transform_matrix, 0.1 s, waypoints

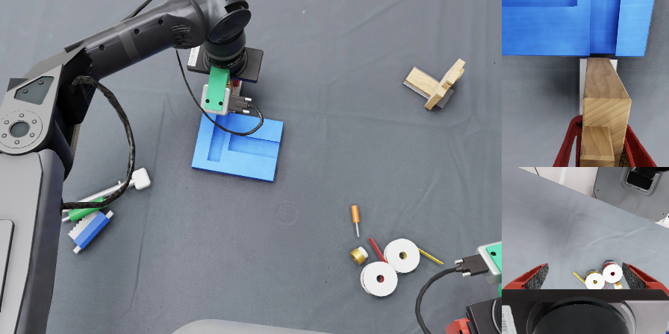R 194 -266 194, -11 1 -99, -32 95 4, 98. L 548 109 67, 0 -1 -100, 11 99 -1, 20. Camera 206 41 921, 22 2 -97, 9 -100 0
right matrix: -0.943 -0.316 -0.106 0.194 -0.319 0.948 0.011 -0.266 0.097 0.044 -0.994 0.194; gripper: 0.098
left matrix: -0.994 0.107 0.003 0.548 0.107 0.994 -0.009 0.109 -0.004 -0.009 -1.000 0.067; gripper: 0.020

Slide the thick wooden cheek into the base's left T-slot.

left matrix: -0.996 0.087 0.003 0.544 0.087 0.996 -0.007 0.113 -0.004 -0.006 -1.000 0.068; gripper: 0.000
